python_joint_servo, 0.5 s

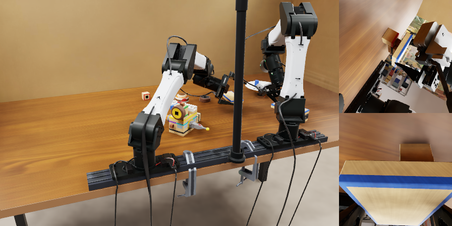R joints -22 101 63 -74 19 -38, 174 -375 70, -46 -15 -88, 32 -95 0, 63. L joints -41 155 131 -49 72 -44, 295 -235 87, -57 -77 -29, 19 -47 86, 95. Camera -722 420 517, 87 -30 -40, -33 -95 -1
right.servo_j([-0.387, 1.755, 1.097, -1.300, 0.328, -0.656])
right.gripper.move(0.063)
left.servo_j([-0.714, 2.698, 2.283, -0.852, 1.257, -0.772])
left.gripper.move(0.095)

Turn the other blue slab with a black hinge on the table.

right.servo_j([-0.374, 1.783, 1.107, -1.286, 0.325, -0.664])
right.gripper.move(0.023)
left.servo_j([-0.713, 2.698, 2.295, -0.860, 1.257, -0.767])
left.gripper.move(0.096)
